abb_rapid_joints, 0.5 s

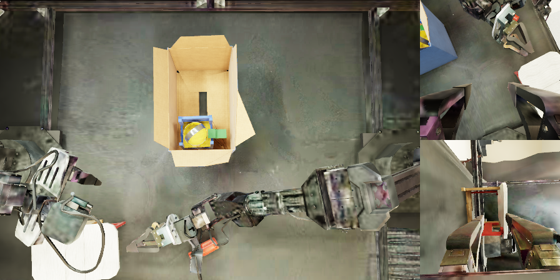R joints 10 45 4 -20 -50 -77, -178 172 82, -44 90 -4, -1 4 100, 34. L joints -11 -38 36 -3 64 12, -57 217 243, -13 -44 -89, -92 38 -6, 49. Camera -11 -10 848, 10 1 -99, 1 -100 -1
T_ROB_R: MoveAbsJ [10.4,45.2,3.8,-20.1,-49.7,-77.2], vmax, fine, tool0;
T_ROB_R: g_MoveTo 33.7;
T_ROB_L: MoveAbsJ [-11.4,-38.2,35.6,-2.8,64.3,12.2], vmax, fine, tool0;
T_ROB_L: g_MoveTo 49.1;

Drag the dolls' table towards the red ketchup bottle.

T_ROB_R: MoveAbsJ [10.0,43.9,3.9,-19.8,-50.1,-77.3], vmax, fine, tool0;
T_ROB_R: g_MoveTo 34.8;
T_ROB_L: MoveAbsJ [-11.6,-40.9,35.3,-0.5,66.9,2.8], vmax, fine, tool0;
T_ROB_L: g_MoveTo 50.3;
